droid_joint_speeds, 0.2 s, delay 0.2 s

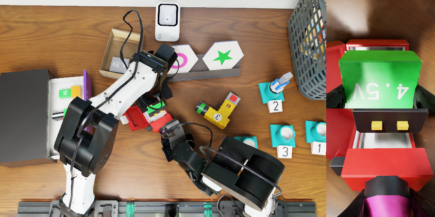R joints 54 113 17 64 21 13, 254 6 14, 75 45 -49, 52 -86 1, 37. L joints -30 119 90 -62 2 -60, 335 51 68, -2 -2 -100, 49 -87 1, 62. Camera 26 34 900, 33 -2 -94, 0 -100 2

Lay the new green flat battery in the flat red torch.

[0.00, 0.00, 0.00, 0.00, 0.00, 0.00, 1.00, -0.01, 0.00, -0.03, 0.03, 0.00, -0.01, 0.78]
